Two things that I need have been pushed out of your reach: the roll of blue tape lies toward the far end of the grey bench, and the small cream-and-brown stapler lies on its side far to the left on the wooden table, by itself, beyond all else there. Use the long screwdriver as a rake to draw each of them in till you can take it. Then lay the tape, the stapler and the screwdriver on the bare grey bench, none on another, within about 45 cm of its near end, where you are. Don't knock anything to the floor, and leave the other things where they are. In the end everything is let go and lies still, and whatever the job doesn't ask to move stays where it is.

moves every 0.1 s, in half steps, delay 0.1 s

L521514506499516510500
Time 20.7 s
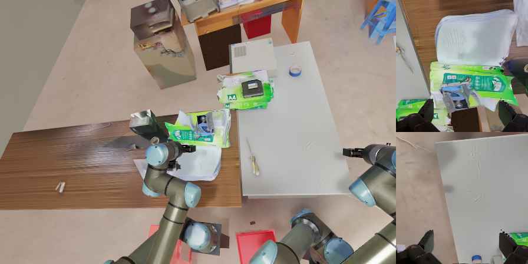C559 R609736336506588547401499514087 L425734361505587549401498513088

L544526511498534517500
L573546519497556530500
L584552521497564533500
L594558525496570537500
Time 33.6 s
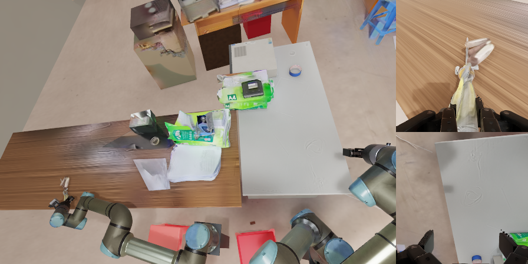C559 R609736336506588547401499514087 L177836334453564560578500562026

L579492541500564500490
L583490537501560501490
L587496527501554501490
L588490520501552501490
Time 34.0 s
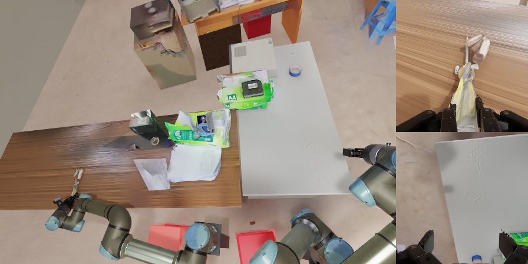C559 R609736336506588547401499514087 L192836341479564574596500527026

L588492508500536500490
L588490505500522500490
L588490503500510500490
L588490505501508501490
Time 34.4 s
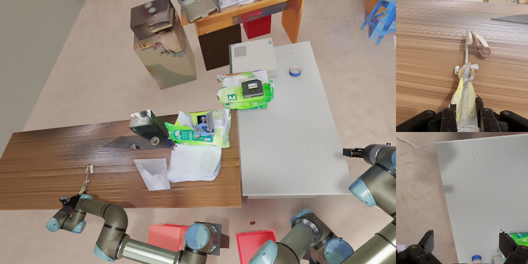C559 R609736336506588547401499514087 L209836342493564576600499510026

L577492503
L565490503
L544482503500502500490
L534474502
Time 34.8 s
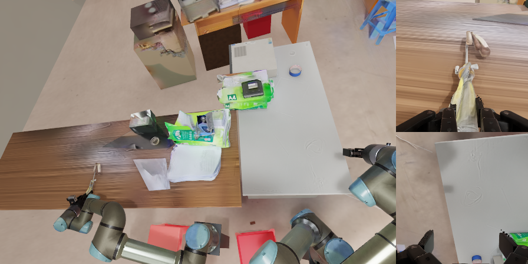C559 R609736336506588547401499514087 L221835342494564576600499508026

L514450494
L504432487500496500490
L514422456501482501490
L534426428500468500490
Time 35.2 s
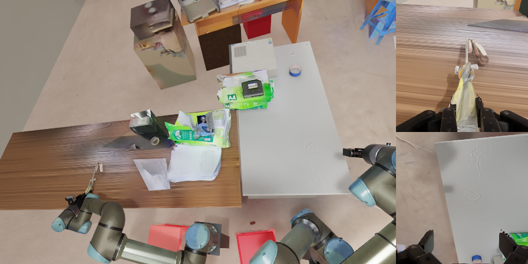C559 R609736336506588547401499514087 L223825339492564576599499511026

L540440425500468500490
L529450442499476501490
L513474471501488501490
L505486488
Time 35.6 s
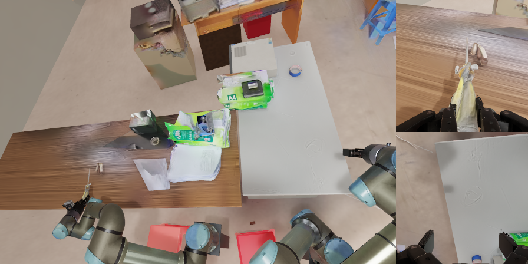C559 R609736336506588547401499514087 L230817327479564574596500527026

L499496501
hold
hold
L530490512
L559480522
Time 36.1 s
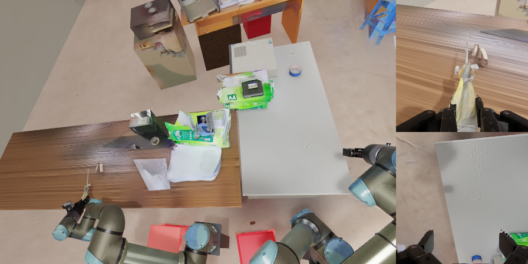C559 R609736336506588547401499514087 L230816328479564574596500528026

L602462538
L622452545
L639446550499502501490
L639446550
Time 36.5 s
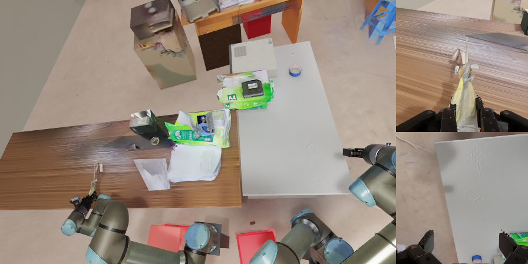C559 R609736336506588547401499514087 L252809335479564574596500527026

L639446550
L640446552
L640448552
L640448552
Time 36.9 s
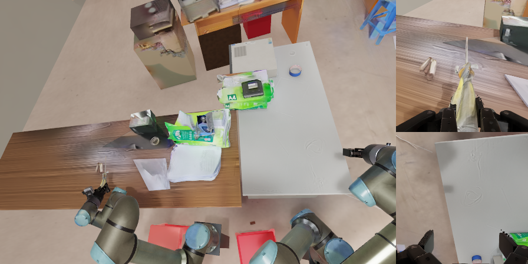C559 R609736336506588547401499514087 L277800345479564574596500527026

L640448552
L642448550500502500490
L642448550
L640448549
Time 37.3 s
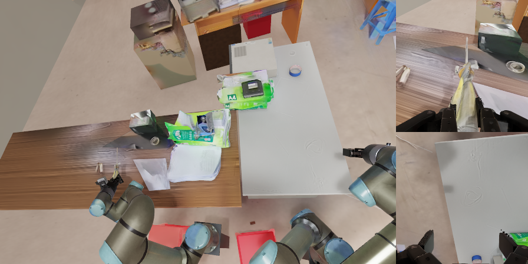C559 R609736336506588547401499514087 L303791354480565574597500526026

L640450549
L642452547500502500490
L646456546
L649460543500504500490
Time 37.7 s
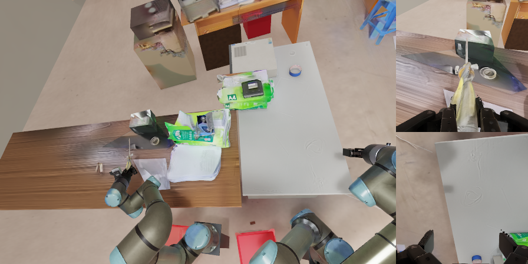C559 R609736336506588547401499514087 L329783363481565574597500525026

L650464539501504501490
L648466537501506501490
L651470534500506500490
L653474533500506500490
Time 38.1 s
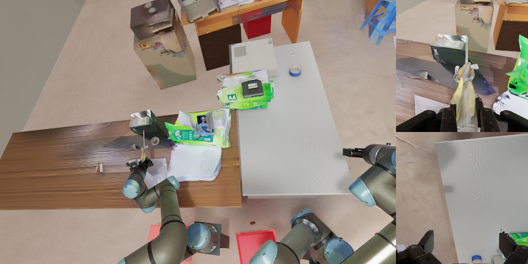C559 R609736336506588547401499514087 L357776370483564575598500522026

L654478529500506500490
L652480527500508500490
L654484526500508500490
L655486524500508500490
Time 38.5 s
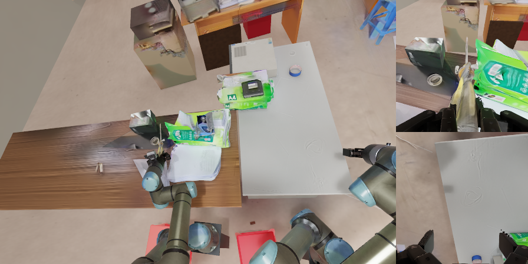C559 R609736336506588547401499514087 L385773375486565575598500518026

L656490520500508500490
L656492517500510500490
L655496516500510500490
L656498517500510500490
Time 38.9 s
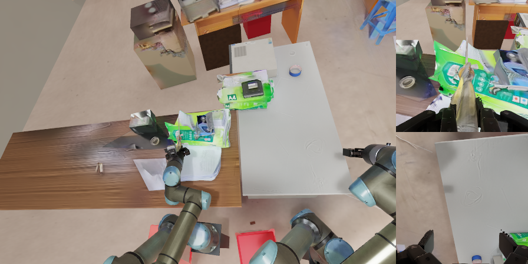C559 R609736336506588547401499514087 L414771379491565576599500512026

L658504516501510499490
L658508516501512499490
L656520514501512499490
L653528515501512501490
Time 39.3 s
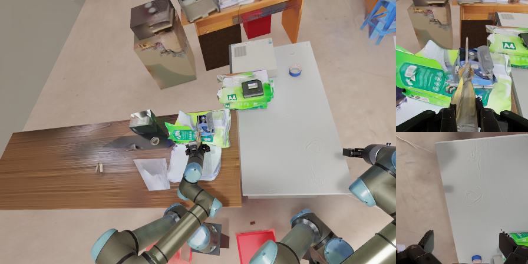C559 R609736336506588547401499514087 L442773382497564576600500505026

L652538513501510501490
L650544512501510501490
L648554512501510499490
L645560512501512499490
